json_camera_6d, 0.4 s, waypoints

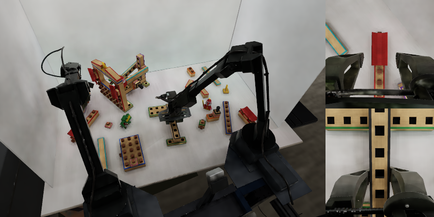R 51 68 967, -4 40 92, 99 -14 10, 31. L -414 19 881, -17 90 40, -93 -29 24, 56. Camera 828, -1 -65 -76
{"right": {"position": [0.051, 0.068, 0.967], "rotation": [-0.166, -0.907, 0.388, 0.985, -0.137, 0.103], "gripper": 0.031}, "left": {"position": [-0.414, 0.019, 0.881], "rotation": [-0.327, 0.330, -0.885, -0.929, -0.286, 0.237], "gripper": 0.056}}

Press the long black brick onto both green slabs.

{"right": {"position": [0.052, 0.067, 0.969], "rotation": [-0.170, -0.904, 0.393, 0.985, -0.141, 0.101], "gripper": 0.000}, "left": {"position": [-0.414, 0.019, 0.881], "rotation": [-0.327, 0.330, -0.886, -0.929, -0.284, 0.237], "gripper": 0.056}}
